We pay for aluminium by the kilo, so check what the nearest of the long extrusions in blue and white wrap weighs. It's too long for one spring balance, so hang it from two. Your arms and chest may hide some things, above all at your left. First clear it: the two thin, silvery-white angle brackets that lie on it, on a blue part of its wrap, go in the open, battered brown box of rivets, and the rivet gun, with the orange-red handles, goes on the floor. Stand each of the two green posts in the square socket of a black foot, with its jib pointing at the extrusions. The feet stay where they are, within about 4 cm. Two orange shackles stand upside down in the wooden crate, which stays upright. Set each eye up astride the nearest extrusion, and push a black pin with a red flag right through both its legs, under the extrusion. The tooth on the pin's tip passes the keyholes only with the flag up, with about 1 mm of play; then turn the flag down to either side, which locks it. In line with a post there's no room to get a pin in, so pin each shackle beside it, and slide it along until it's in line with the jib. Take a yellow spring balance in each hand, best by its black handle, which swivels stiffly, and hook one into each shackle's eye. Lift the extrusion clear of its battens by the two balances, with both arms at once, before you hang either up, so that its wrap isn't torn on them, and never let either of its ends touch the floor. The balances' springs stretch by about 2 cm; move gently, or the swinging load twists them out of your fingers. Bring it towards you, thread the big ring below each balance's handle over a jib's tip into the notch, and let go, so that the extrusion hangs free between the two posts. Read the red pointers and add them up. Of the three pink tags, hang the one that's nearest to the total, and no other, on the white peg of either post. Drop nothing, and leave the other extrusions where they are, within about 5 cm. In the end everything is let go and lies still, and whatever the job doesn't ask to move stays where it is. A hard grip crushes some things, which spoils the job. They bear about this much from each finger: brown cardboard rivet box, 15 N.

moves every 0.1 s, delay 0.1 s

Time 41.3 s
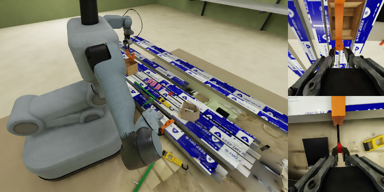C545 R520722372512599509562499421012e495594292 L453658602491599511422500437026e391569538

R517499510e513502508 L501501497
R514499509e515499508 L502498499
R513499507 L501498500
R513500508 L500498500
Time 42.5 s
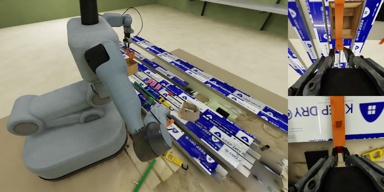C545 R532722380513599509561499421012e503597299 L454657601491599511422500438026e391566539

hold
hold
hold
hold
R501500499507500505490
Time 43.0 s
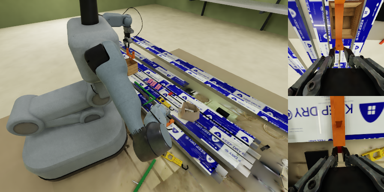C545 R532722380513599509561499421012e504596298 L453657602491599511422500438026e391565539

R501500498514500511490
R509500488517501513490
R510501489520502515490
R510503486520502516490
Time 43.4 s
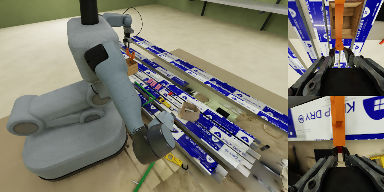C545 R530721382495595532560528425012e504591295 L453657602491599511422500438026e391565539

R510505486520501516490e510501508
R509506486518501515490e512510514
R508506487517502514490
R507505489509502508490
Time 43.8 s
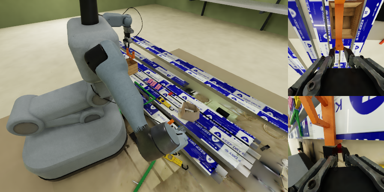C545 R531722379474577559549563440012e507591298 L453656602491599511422500438026e391565539

R507504491
R503501498
hold
hold
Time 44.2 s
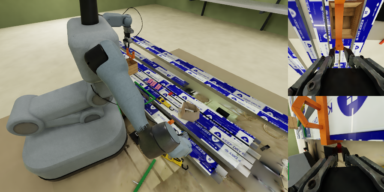C545 R533723377472573563545568442012e508595300 L453656602491599511422500438026e391565539

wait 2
R500500499500500500517
R500500500500500500517
R500500500500500500514
hold
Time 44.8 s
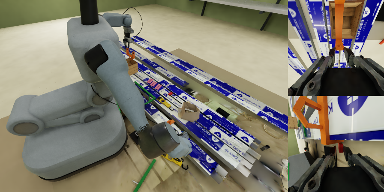C545 R533723377472572563545568442025e508595300 L453656602491599511422500438026e391565539

hold
hold
hold
R505486488499500499500
